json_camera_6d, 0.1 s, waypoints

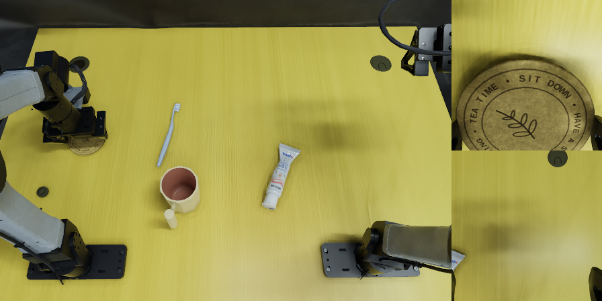R 350 -147 527, -1 -6 100, 100 0 1, 98. L -351 -35 794, -2 35 94, 99 -11 6, 93. Camera 720, 0 -43 -90
{"right": {"position": [0.350, -0.147, 0.527], "rotation": [0.004, -0.998, -0.063, 1.000, 0.003, 0.013], "gripper": 0.098}, "left": {"position": [-0.351, -0.035, 0.794], "rotation": [-0.123, -0.930, 0.347, 0.992, -0.109, 0.061], "gripper": 0.093}}

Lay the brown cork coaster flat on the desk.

{"right": {"position": [0.350, -0.147, 0.527], "rotation": [0.004, -0.998, -0.064, 1.000, 0.003, 0.014], "gripper": 0.098}, "left": {"position": [-0.351, -0.036, 0.792], "rotation": [-0.126, -0.927, 0.353, 0.992, -0.112, 0.059], "gripper": 0.098}}
